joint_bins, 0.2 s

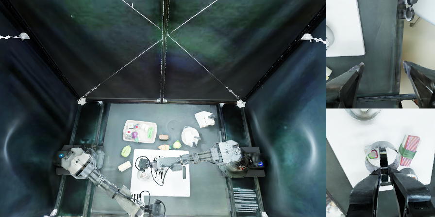R joints 8 26 -17 0 81 19, -72 -1 123, 0 -1 -100, 98 -17 0, 11. L joints -36 19 -9 0 81 -36, -256 122 144, 1 2 -100, -100 1 -1, 61. Camera -211 12 1240, 43 -2 -90, 1 -100 2

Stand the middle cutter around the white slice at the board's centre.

128 128 128 128 128 128 0 128 128 128 128 128 128 253
